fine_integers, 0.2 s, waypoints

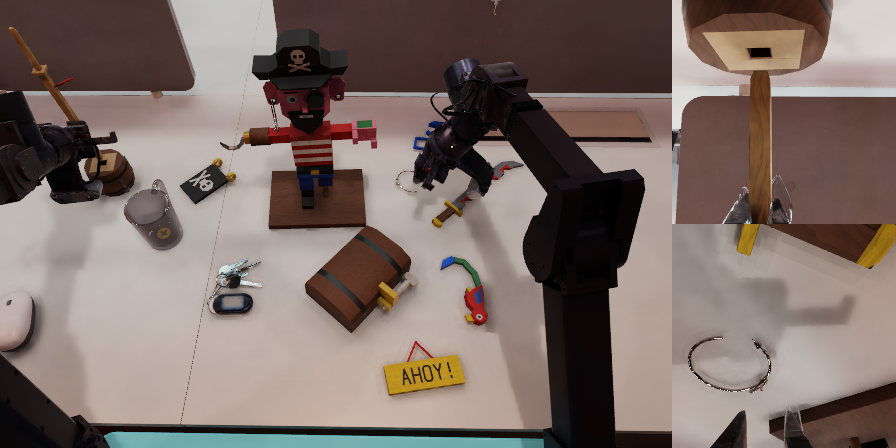R 497 -154 60, 10 35 -93, -90 42 6, 17. L 513 439 145, 82 11 -56, -14 99 0, 10. Camera -21 -14 690, 54 2 -84, 2 -100 -1
49710,-15413,5971,-15169,24092,3535,1728,51270,43885,14476,-1447,21631,832,981

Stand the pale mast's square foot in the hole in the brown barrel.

49774,-15384,6038,-15147,24099,3539,1684,51270,43885,13676,-1412,21678,832,0
